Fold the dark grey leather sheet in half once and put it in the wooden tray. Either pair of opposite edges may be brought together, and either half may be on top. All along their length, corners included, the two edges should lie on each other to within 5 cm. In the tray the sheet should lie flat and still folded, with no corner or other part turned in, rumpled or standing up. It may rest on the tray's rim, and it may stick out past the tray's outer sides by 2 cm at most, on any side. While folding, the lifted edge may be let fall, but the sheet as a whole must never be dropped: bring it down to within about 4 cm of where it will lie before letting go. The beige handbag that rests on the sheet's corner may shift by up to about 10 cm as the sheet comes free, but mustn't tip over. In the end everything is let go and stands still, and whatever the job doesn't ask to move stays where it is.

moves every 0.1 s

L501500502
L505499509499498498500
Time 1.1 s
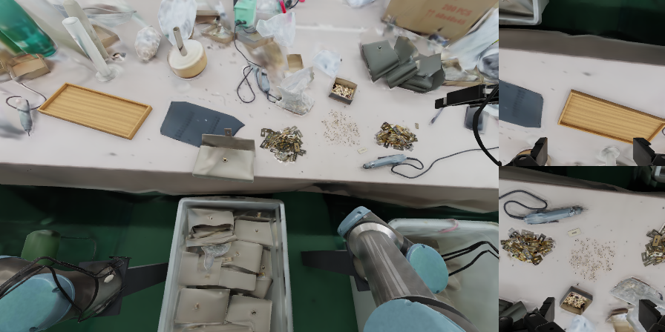C565 R633588334498588548400501493087 L361585314496587549400500492087

L511498520498495496500
L520497534496492494500
L529498549495489492500
L539501563493485490500
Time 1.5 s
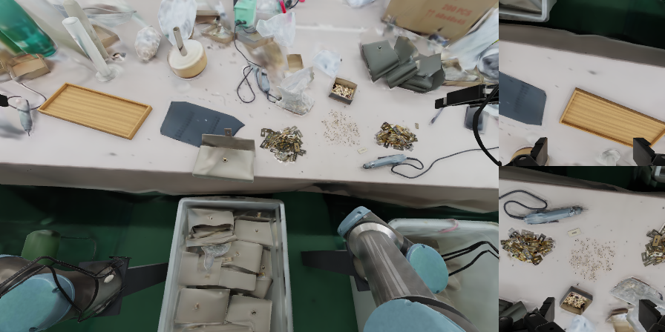C565 R633588334498588548400501493087 L365585321497589546401504486087

L549506577491482488500
L559512588490479487500
L569521598488476486500
L578532606487473486500
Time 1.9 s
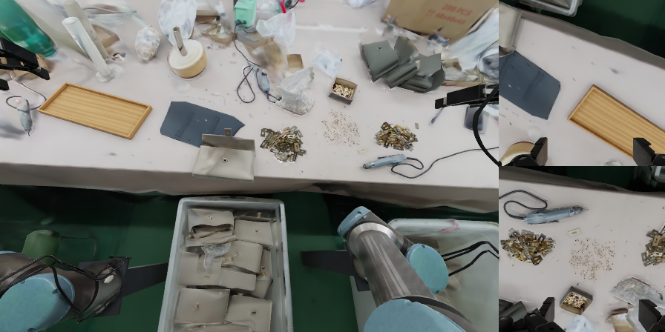C565 R633588334498588548400501493087 L378587341500592538406513469087

L562528583490479490500
L568538585489477490500
L575550587489476491500
L561542569491481493500
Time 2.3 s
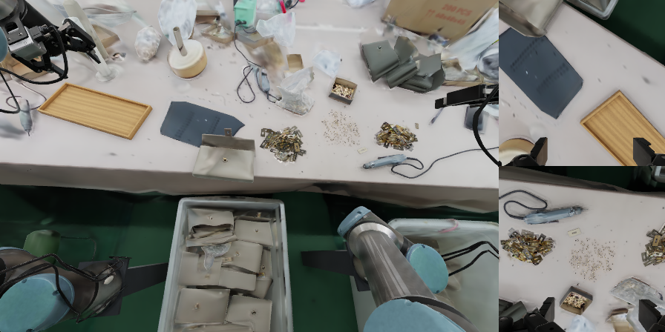C565 R633588334498588548400501493087 L395596363502596529415517450087

L571555575490478493500
L579568577489475493500
L564557561491480495500
L573571564490477495500
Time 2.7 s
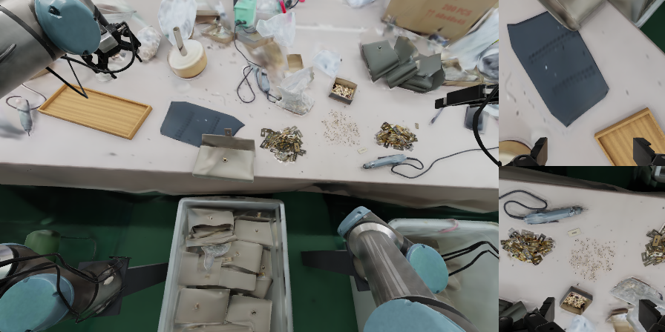C565 R633588334498588548400501493087 L411610380502598521427516433087

L578584563489476496500
L563569549491481497500
L569581549490479497500
L571589545490478498500
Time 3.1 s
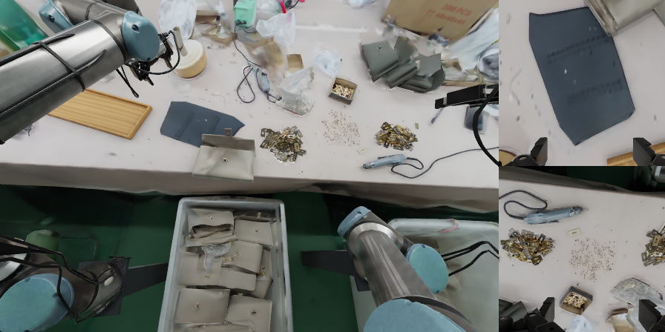C565 R633588334498588548400501493087 L426625392502599514439513422087

L575599543489476498500
L559580532492481499500
L557581528492482500500
L552578522493483500500
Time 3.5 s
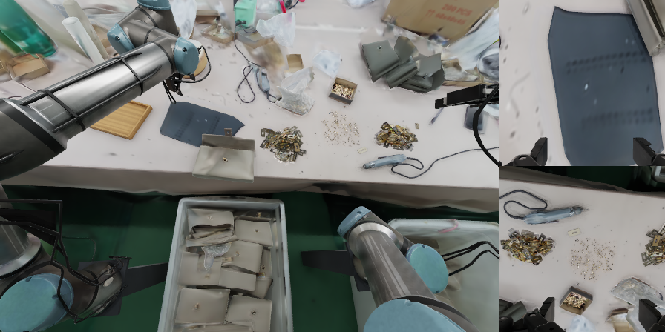C565 R633588334498588548400501493087 L443649402501600506456506411087

L548576519493484501500
L542568515494486501500
L532553510496489501500
L521535506497493500500
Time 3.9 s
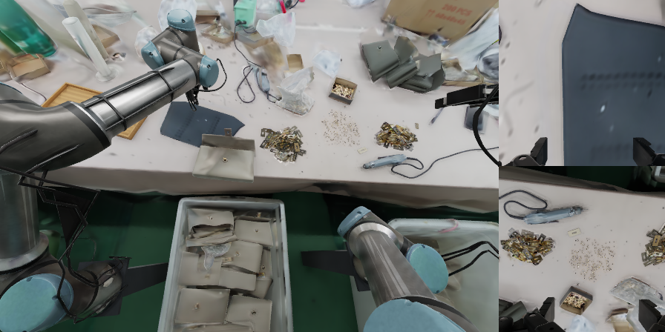C565 R633588334498588548400501493087 L453665406500600501467501406087

L513521503498496500500
L507511502
L504505501
L502503501
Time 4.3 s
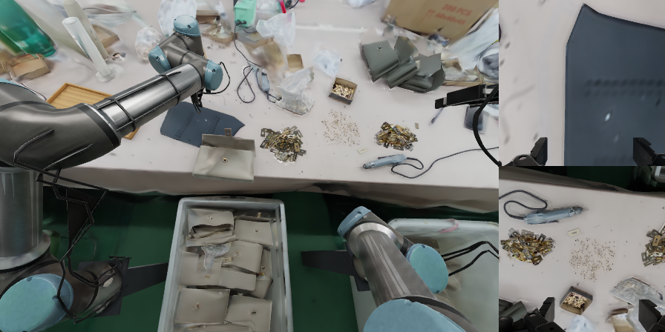C565 R633588334498588548400501493087 L455668407500600500469500405087

L501502500
hold
hold
hold
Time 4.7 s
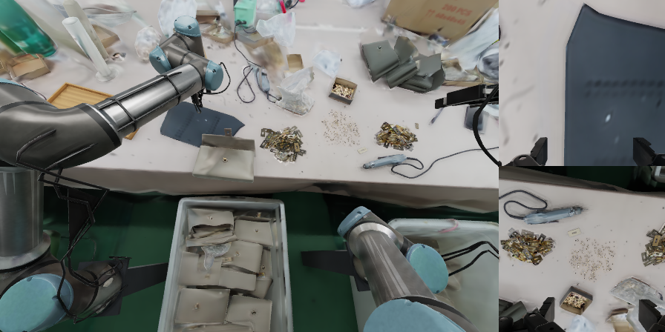C565 R633588334498588548400501493087 L456669407500600500469500405087

hold
hold
L500505502500500500460
L500510505500500500460
L501516507500500500460
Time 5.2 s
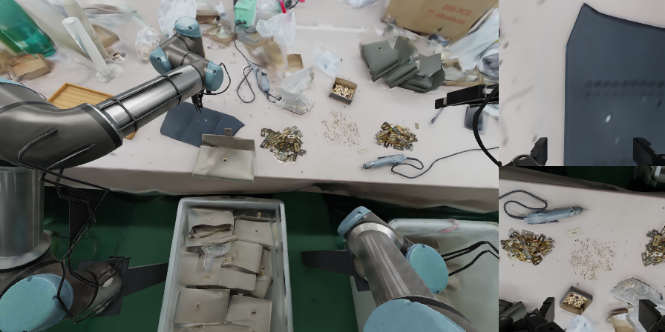C565 R633588334498588548400501493087 L456670407500600499469499405087

L501519509
L500521510501500500465
L500522511501500500480
L500521511501500500493
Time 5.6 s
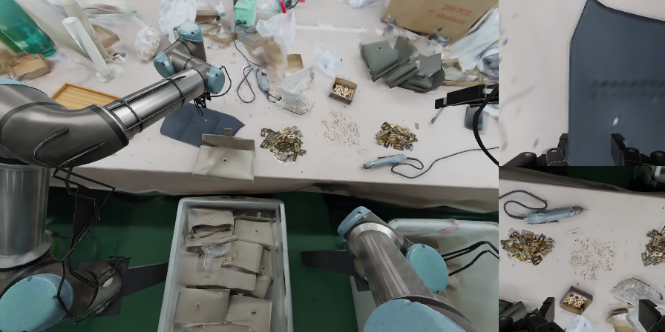C565 R633588334498588548400501493087 L456674409500600499469499405047

L500521511500501500493
L500520510
L500519510
L500517509
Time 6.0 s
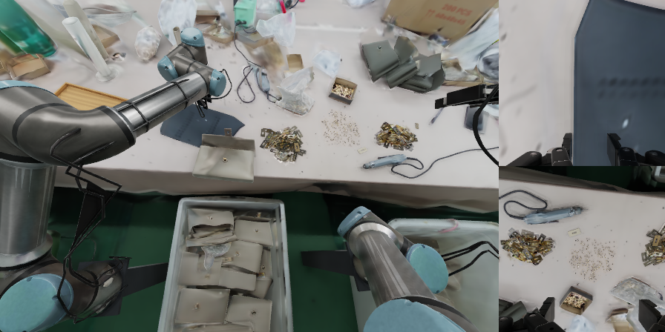C565 R633588334498588548400501493087 L456680411500600499468499405040

L500516508
L500514507
L499513507
L499512506
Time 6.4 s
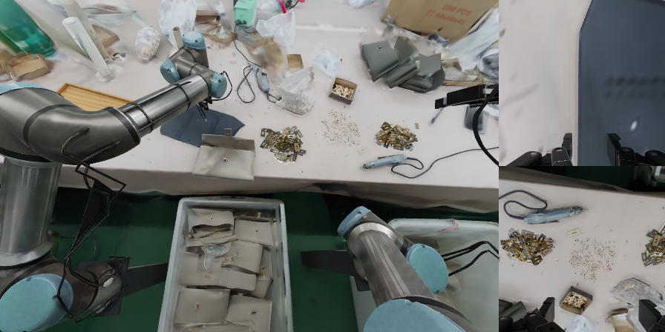C565 R633588334498588548400501493087 L456683413500600499468499405040

L499511506
L500510505
L500508505
L500507505
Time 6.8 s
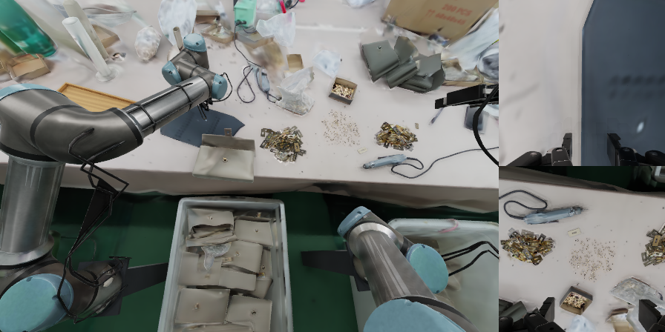C565 R633588334498588548400501493087 L457686414500600499468499405040

L500507504
L499506504
L499505503
L499504503
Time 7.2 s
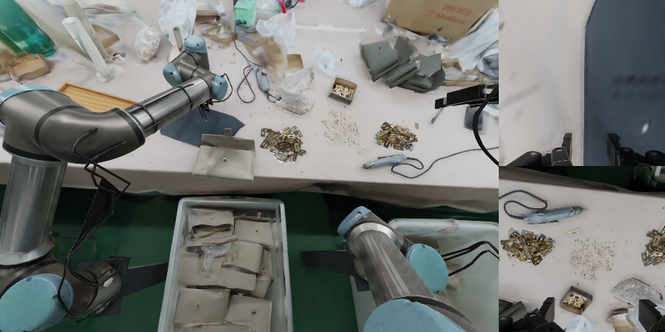C565 R633588334498588548400501493087 L457687414500600499468499405040

L499504502
L499504502
L499504501
L499504501
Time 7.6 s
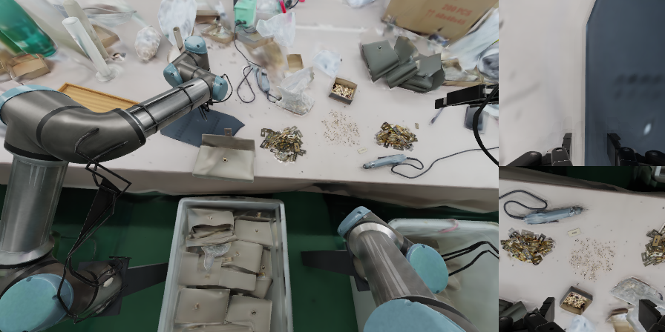C565 R633588334498588548400501493087 L457688415500600499468499405040

L499504501
L499505500
L499505500
L499505500
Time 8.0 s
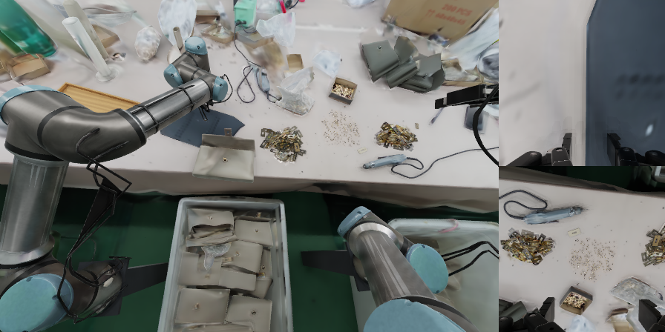C565 R633588334498588548400501493087 L457689415500600500468500405040

L499505500
L499505500
L499505500
L499504500
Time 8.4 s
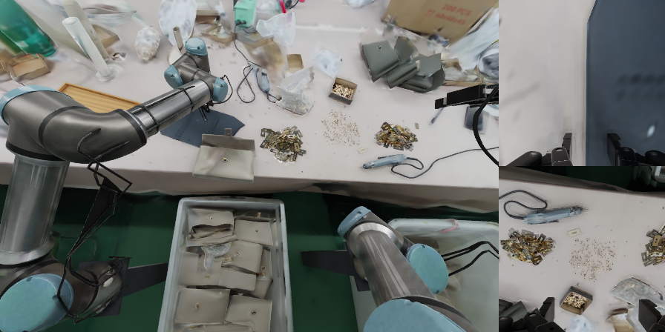C565 R633588334498588548400501493087 L457690415500600500468500405040

L499503500500500500460
L499502500500500500460
L499502500500500500460
hold
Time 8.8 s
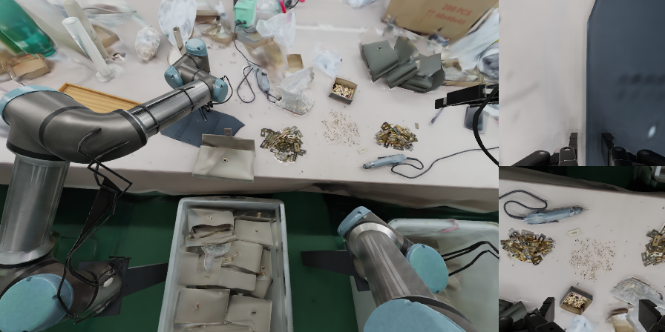C565 R633588334498588548400501493087 L457691415500600500468500405020

L499501500500500500472
L499500500500500500487
L499500500500500500491
L500500500500500500491
L500499500501500500491
hold
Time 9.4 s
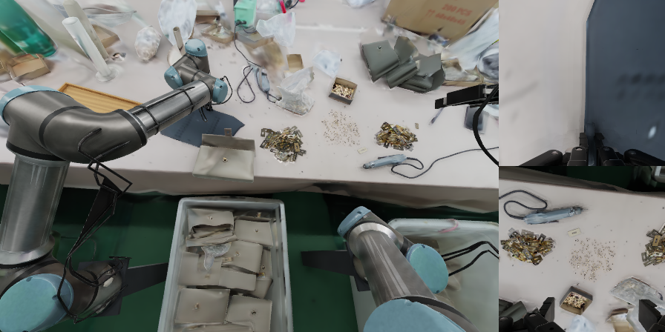C565 R633588334498588548400501493087 L456691415500600500468500405009

hold
hold
hold
hold
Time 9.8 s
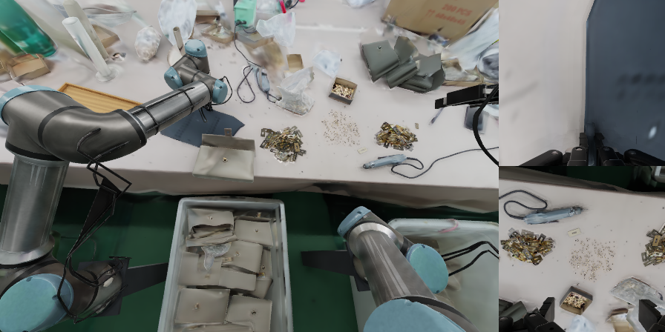C565 R633588334498588548400501493087 L456691415500600500468500405009

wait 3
L499489501
L495462502504500499491
L488424502509500497491
L479383500515500495491
L481397500514500495491
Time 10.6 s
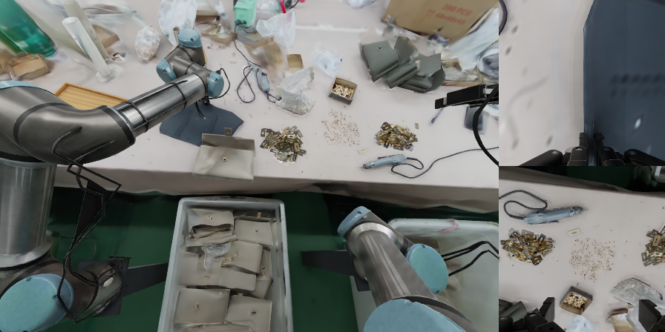C565 R633588334498588548400501493087 L454677415502600506468506405009

L474376494517500494491
L468365487519500493491
L473390487515500495491
L469385481517500495491
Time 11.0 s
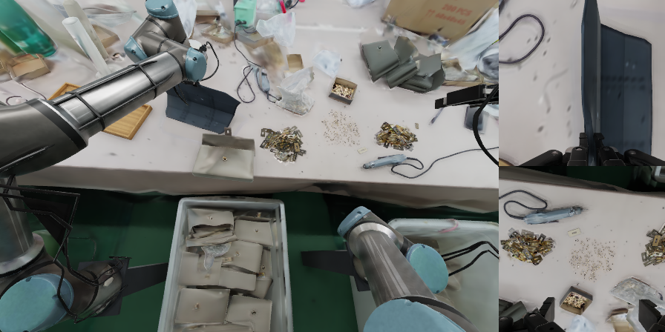C565 R633588334498588548400501493087 L447648413507598520469521407009

L469395478515500495491
L473412480513500496491
L480436484510500497491
L487460490506500498491
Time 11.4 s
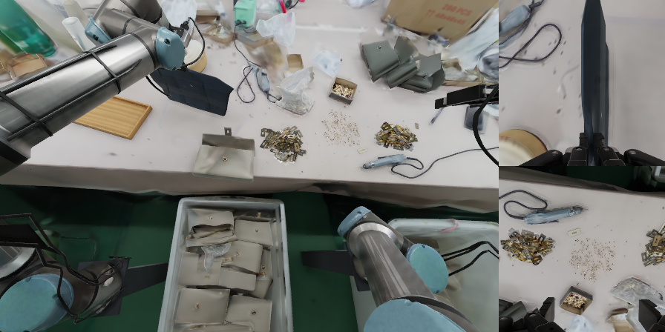C565 R633588334498588548400501493087 L441627409510595530470532410009

L493477494504500499491
L497488497
L498493499
L499495500
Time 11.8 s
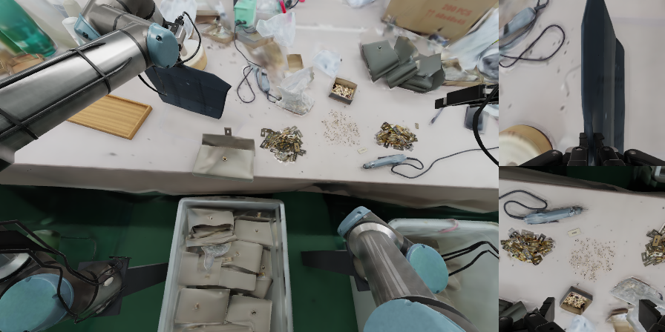C565 R633588334498588548400501493087 L440623408511594532470534411009

L500496500
L500498500
hold
hold
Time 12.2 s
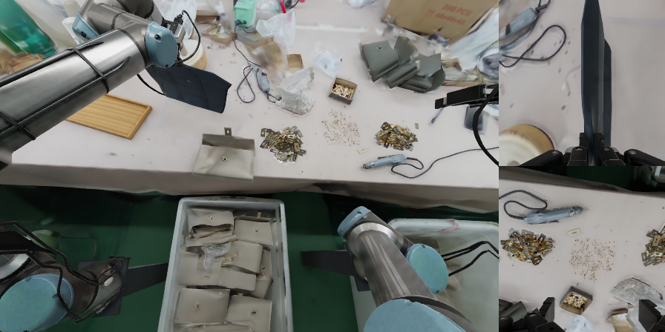C565 R633588334498588548400501493087 L440622408511594533470535411009

hold
hold
hold
hold
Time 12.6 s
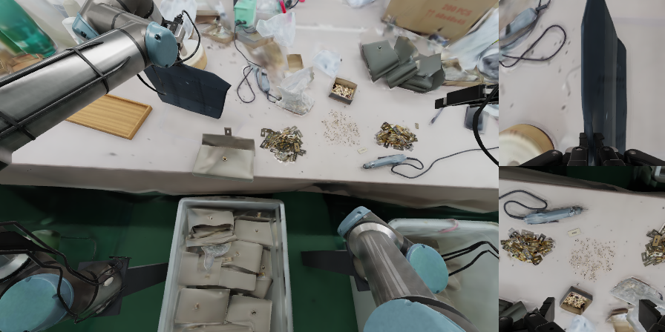C565 R633588334498588548400501493087 L440622408511594533470535411009

hold
hold
hold
hold
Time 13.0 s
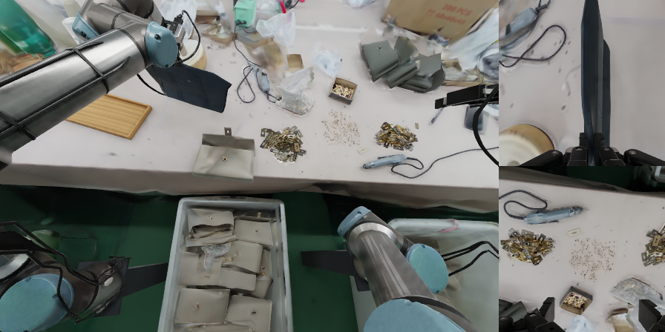C565 R633588334498588548400501493087 L440622408511594533470535411009

hold
hold
hold
hold
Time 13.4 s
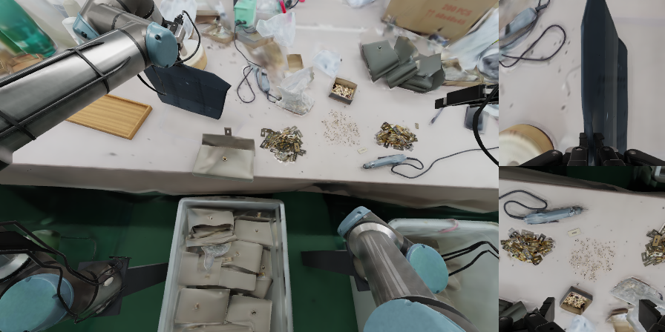C565 R633588334498588548400501493087 L440623408511594533470534411009

hold
hold
L491500501
L464500504499500500491
